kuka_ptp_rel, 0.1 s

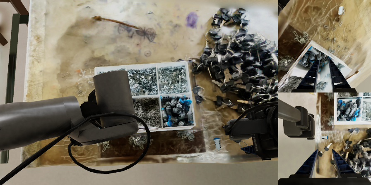R joints -102 -101 92 -118 62 -70 34, 302 -262 86, -2 26 -97, 100 3 -1, 49. L joints -115 45 -99 -101 -85 -73 58, 407 89 38, 19 18 -97, 71 66 26, 27. Camera 203 11 830, 30 -2 -95, -6 -100 0

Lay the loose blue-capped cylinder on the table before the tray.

R: PTP_REL {A1 -0.28, A2 -0.37, A3 -0.24, A4 0.72, A5 -0.42, A6 -0.85, A7 -0.68}
R: GRIP(50.1)
L: PTP_REL {A1 0.16, A2 -0.05, A3 -0.11, A4 0.01, A5 -0.19, A6 0.16, A7 -0.06}
L: GRIP(26.4)
